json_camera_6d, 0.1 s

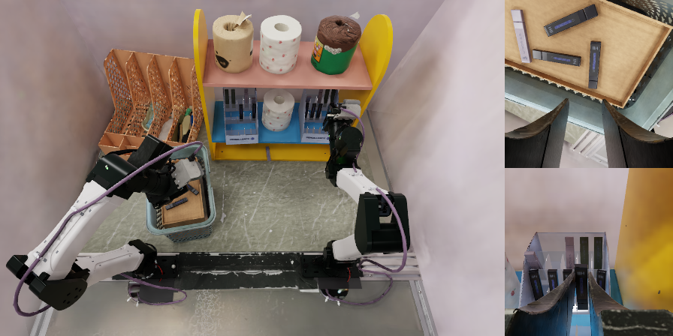R 266 -204 913, 2 -95 32, 100 3 2, 13. L -244 78 783, 23 20 95, 47 83 -29, 35. Camera 951, 3 -51 -86
{"right": {"position": [0.266, -0.204, 0.913], "rotation": [0.025, -0.321, -0.947, 0.999, 0.030, 0.016], "gripper": 0.013}, "left": {"position": [-0.244, 0.078, 0.783], "rotation": [0.853, -0.514, -0.092, 0.471, 0.833, -0.289], "gripper": 0.035}}

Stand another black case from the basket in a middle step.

{"right": {"position": [0.265, -0.210, 0.915], "rotation": [0.027, -0.321, -0.947, 0.999, 0.028, 0.019], "gripper": 0.000}, "left": {"position": [-0.244, 0.083, 0.790], "rotation": [0.855, -0.516, -0.060, 0.475, 0.824, -0.308], "gripper": 0.035}}
